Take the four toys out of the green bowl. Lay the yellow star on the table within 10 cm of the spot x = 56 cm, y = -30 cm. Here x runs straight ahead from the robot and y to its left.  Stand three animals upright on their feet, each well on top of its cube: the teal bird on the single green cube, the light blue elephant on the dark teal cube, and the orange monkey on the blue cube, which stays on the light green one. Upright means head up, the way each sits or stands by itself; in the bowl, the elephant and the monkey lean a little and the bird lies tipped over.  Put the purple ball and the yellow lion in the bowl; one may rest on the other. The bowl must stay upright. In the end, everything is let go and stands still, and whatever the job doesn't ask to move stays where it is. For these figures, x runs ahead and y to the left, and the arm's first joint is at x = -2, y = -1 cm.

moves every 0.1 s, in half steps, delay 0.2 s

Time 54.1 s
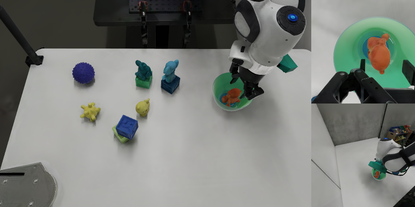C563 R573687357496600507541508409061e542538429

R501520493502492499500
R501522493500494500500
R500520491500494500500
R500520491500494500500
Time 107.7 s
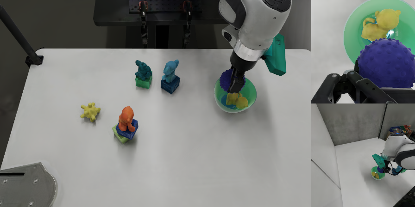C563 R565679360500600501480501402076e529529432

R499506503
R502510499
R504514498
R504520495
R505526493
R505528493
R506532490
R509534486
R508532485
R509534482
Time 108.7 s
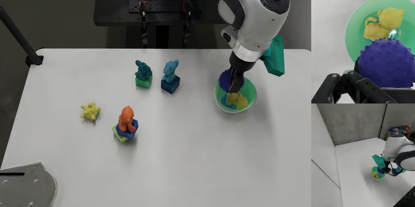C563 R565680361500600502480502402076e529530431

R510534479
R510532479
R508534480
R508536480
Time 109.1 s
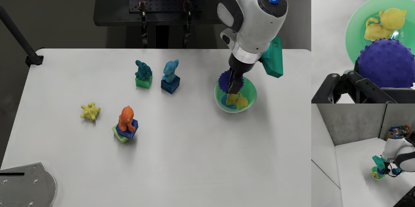C563 R565682361500600502480502402076e530531430

R506534481
R505536479
R505536479
R505534479
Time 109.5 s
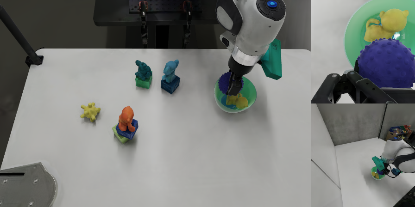C563 R566685361501600502480502402076e530533428

R506536481
R504536482
R504534482
R504534482
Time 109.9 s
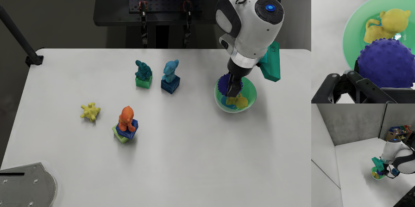C563 R566688361501600502481502402076e531535427

R503536480
R503534480
R503536480
R504536482
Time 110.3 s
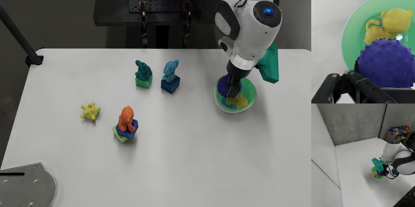C563 R566690361501600502481502402076e531536426

R504536482
R504536482
R504538482
R503536485
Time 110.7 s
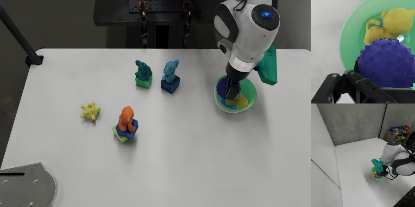C563 R566692361501600502481502402076e532538425

R501536488
R501532488
R502526486
R502522486
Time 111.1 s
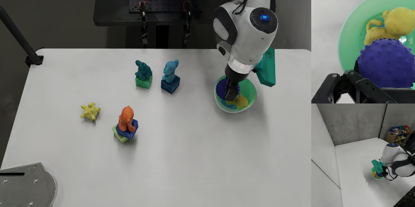C563 R566695361501600502481502402076e532540424

R502520486
R502520486
R502520486
R503518487
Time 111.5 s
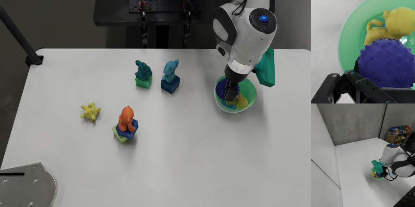C563 R566696361501600502480502402076e533540424

R502516490
R500500500
R500500500
hold
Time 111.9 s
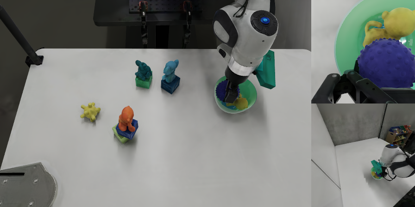C563 R566697360500600501480501402076e534541423

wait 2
R499500503500500500514
R499500503500500500512
R499500503500500500512
R499498503500500500506
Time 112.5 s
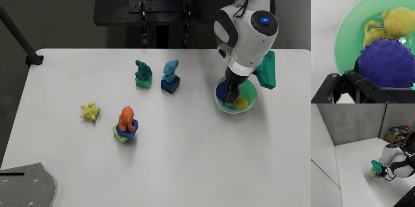C563 R566697360500600501480501402079e534541423

R499484503
R501468502
R501436502
R499404503
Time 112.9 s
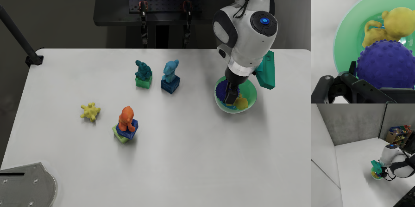C563 R566697360500600501480501402088e534541423

R497370508
R495346521
R495346530507500501500
R494358537508500498500
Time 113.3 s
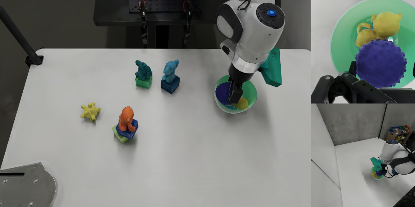C563 R567687356500600498480498402088e533536427

R492398540508500498500
R489436540508498498500
R488466538510498497500
R492484536509498495500
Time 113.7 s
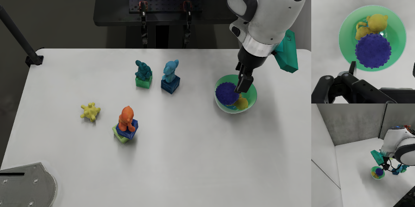C563 R567669355498600497479497402088e531526435

R493488531509498495500
R497488529509496495500
R498486526507496496500
R498484522505496497500
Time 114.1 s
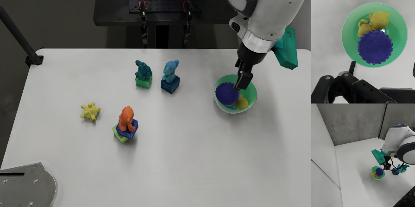C563 R566668357498600498479498402088e530524437

R497486515
R497490511
R498496505
hold
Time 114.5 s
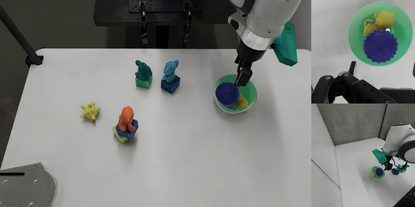C563 R566666359500600501480501402088e529523438

R501504497
R501504497
R502504495
R502504495
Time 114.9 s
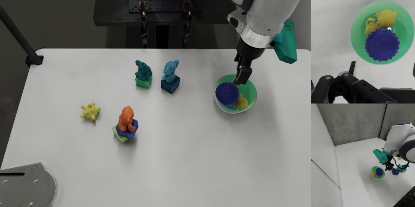C563 R566666360500600501481501402088e529522439

R502504495
R502504495
R502504495
R502504495
R502504495
R502504495
R502502495
R502502495
R502500495
R502500495
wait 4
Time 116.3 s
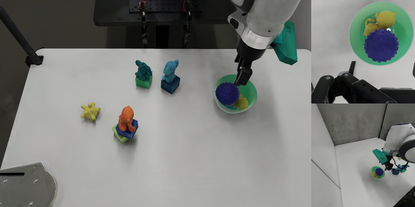C563 R566666360500600501481501402088e529523439

hold
hold
hold
hold
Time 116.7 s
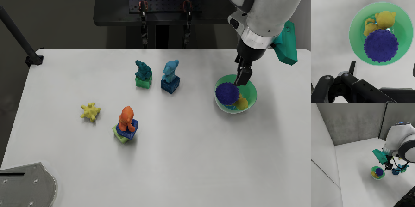C563 R566666360500600501481501402088e529523439

hold
hold
hold
hold
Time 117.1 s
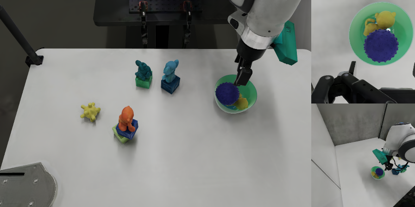C563 R566666360500600501481501402088e529523439

hold
hold
hold
hold
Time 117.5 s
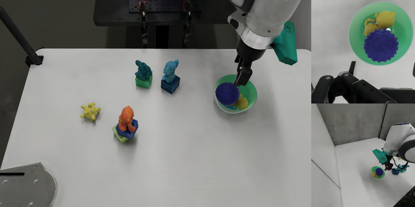C563 R566666360500600501481501402088e529523439

done
